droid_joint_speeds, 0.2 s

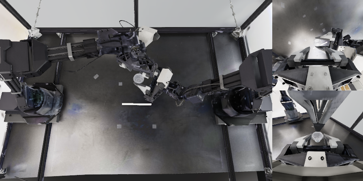R joints -3 15 49 31 -52 -14, 100 -10 115, 43 87 -25, 90 -44 0, 49. L joints 14 23 -17 -3 81 -49, 106 -7 176, -5 -6 -100, -45 -89 8, 60. Camera -158 -10 809, 28 2 -96, 1 -100 -1

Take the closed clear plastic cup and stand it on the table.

[0.01, 0.01, -0.01, 0.03, -0.01, -0.02, 0.22, -0.03, -0.01, 0.29, 0.00, -0.30, 0.00, 0.00]
